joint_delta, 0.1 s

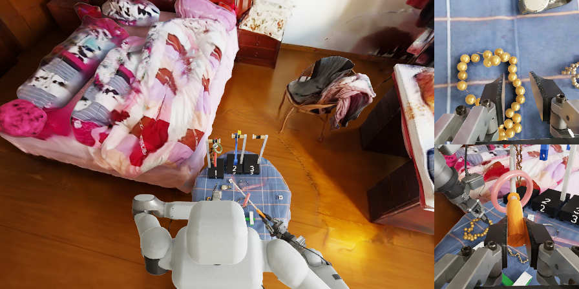R joints 31 -44 -120 124 41 31 -28, 230 -224 233, 73 63 -25, 64 -76 -5, 18. L joints 15 -62 64 -115 -106 -1 -85, 358 12 53, 44 -2 -90, -2 -100 1, 25. Camera -100 -13 1442, 53 2 -84, 2 -100 -1

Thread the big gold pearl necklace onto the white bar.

R500500500500500500500482 L486498529519498487521501
